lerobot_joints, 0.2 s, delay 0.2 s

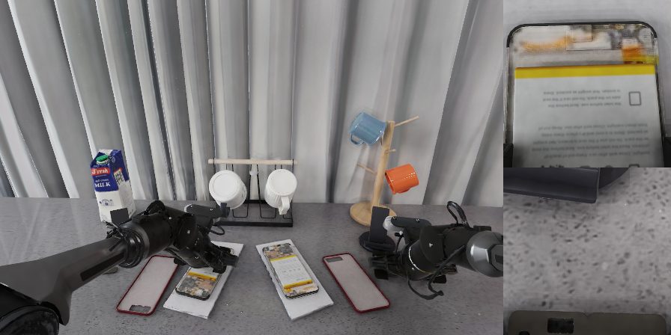R joints -2 116 -82 -5 26 7, 511 -331 13, 58 -7 -81, -11 -99 1, 84. L joints -24 127 -104 4 39 -8, 528 91 25, 54 -16 -82, -28 -96 0, 64. Camera 5 -8 476, 92 0 -39, 0 -100 0
{"right_j1.pos": -2.3, "right_j2.pos": 116.4, "right_j3.pos": -81.5, "right_j4.pos": -4.8, "right_j5.pos": 25.7, "right_j6.pos": 7.3, "right_grip.pos": 84, "left_j1.pos": -23.9, "left_j2.pos": 126.8, "left_j3.pos": -104.4, "left_j4.pos": 3.7, "left_j5.pos": 38.9, "left_j6.pos": -7.7, "left_grip.pos": 64}

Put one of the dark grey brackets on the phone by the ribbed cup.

{"right_j1.pos": -2.0, "right_j2.pos": 116.8, "right_j3.pos": -81.1, "right_j4.pos": -5.5, "right_j5.pos": 25.8, "right_j6.pos": 8.6, "right_grip.pos": 62, "left_j1.pos": -23.9, "left_j2.pos": 126.8, "left_j3.pos": -104.4, "left_j4.pos": 3.8, "left_j5.pos": 38.8, "left_j6.pos": -7.8, "left_grip.pos": 60}
